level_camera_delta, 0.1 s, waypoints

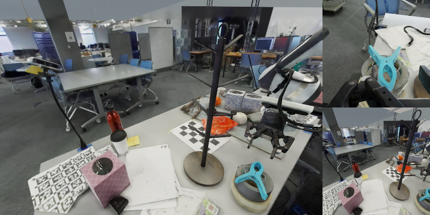R 324 355 332, -66 35 -66, -72 -5 69, 62. Camera 517, -2 46 89, 100 5 0

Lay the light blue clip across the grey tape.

R508480496498499500501
